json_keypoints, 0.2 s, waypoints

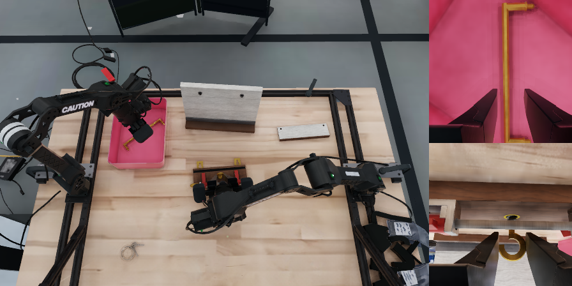R 30 -4 41, 79 10 -60, -13 99 0, 22. L 207 278 58, 10 -14 -99, -77 -63 1, 21. Camera -305 10 1041, 41 0 -91, 0 -100 -1
{"right": {"points": [-64.6, -16.5, 113.2, 33.0, -25.1, 40.8, 27.6, 16.5, 40.7]}, "left": {"points": [194.7, 295.0, 176.5, 191.2, 265.4, 58.5, 222.9, 291.4, 58.1]}}

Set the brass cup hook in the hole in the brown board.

{"right": {"points": [-64.1, -16.6, 112.6, 31.4, -14.5, 39.3, 28.9, 5.3, 39.4]}, "left": {"points": [194.8, 295.1, 176.6, 191.8, 265.9, 58.6, 222.5, 291.1, 58.3]}}
